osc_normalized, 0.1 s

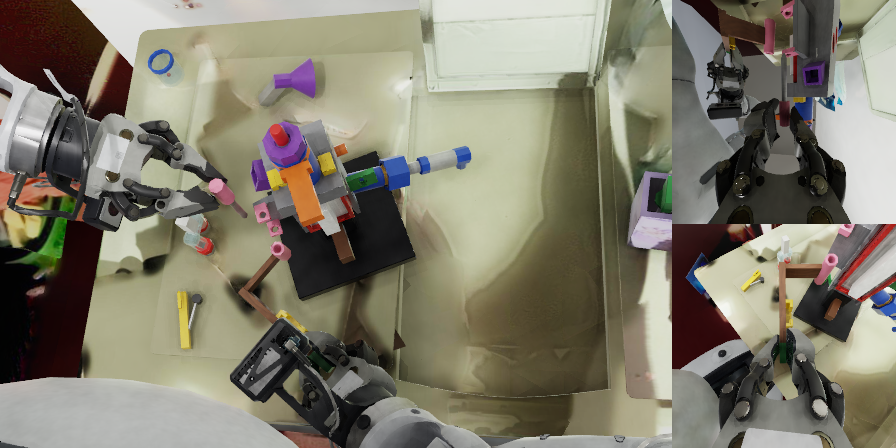R 211 4 120, 51 65 -56, 80 -59 5, 8. L 340 85 247, -11 -84 -53, 99 -14 1, 13. Camera 105 -205 847, 31 25 -92, 11 -97 -23

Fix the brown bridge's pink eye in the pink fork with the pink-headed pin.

[0.009, 0.008, 0.008, 0.000, 0.000, 0.000, 1.00, 0.003, -0.019, 0.002, 0.002, 0.011, 0.017, 1.00]
